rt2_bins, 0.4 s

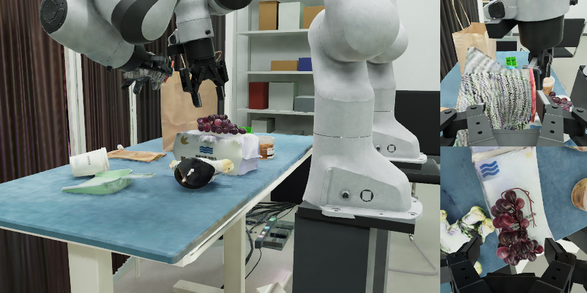R 371 108 193, -16 -12 -98, -37 -92 17, 72. L 432 254 270, 5 -95 -30, -100 -5 0, 49. Camera -151 1079 279, 44 -88 -19, -89 -45 0

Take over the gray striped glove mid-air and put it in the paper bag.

0 143 135 162 161 154 93 1 128 128 128 128 128 128 227
